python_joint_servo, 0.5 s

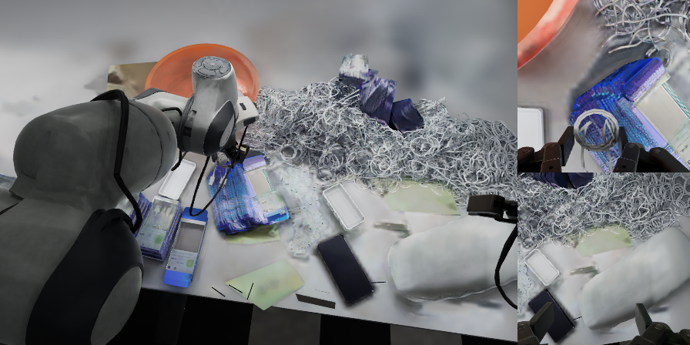R joints 15 -47 -20 -154 -21 126 18, 400 -361 345, 33 -6 -94, -17 -98 0, 88. L joints -22 23 9 -116 -4 137 1, 588 177 98, 0 2 -100, -20 -98 -2, 52. Camera 152 30 898, 46 6 -89, 12 -99 0
right.servo_j([0.257, -0.825, -0.353, -2.691, -0.375, 2.205, 0.321])
right.gripper.move(0.088)
left.servo_j([-0.379, 0.405, 0.157, -2.017, -0.061, 2.399, 0.015])
left.gripper.move(0.052)

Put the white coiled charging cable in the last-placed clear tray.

right.gripper.move(0.087)
left.servo_j([-0.276, 0.348, 0.177, -2.107, -0.081, 2.436, 0.190])
left.gripper.move(0.026)
